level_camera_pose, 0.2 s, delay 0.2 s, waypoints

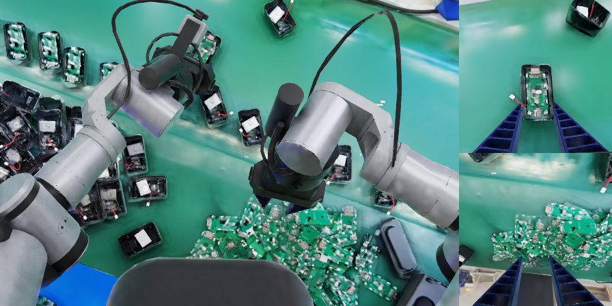R 83 1044 122, -13 97 -20, 97 8 -23, 40. L -59 1121 423, 31 77 56, 88 0 -47, 43. Camera 1142, 0 98 21, 100 0 0
R521761281487597480597508477040 L485780356531577556588500453043

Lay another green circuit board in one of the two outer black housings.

R518765276492597478599510508040 L485778355531577556588500452057
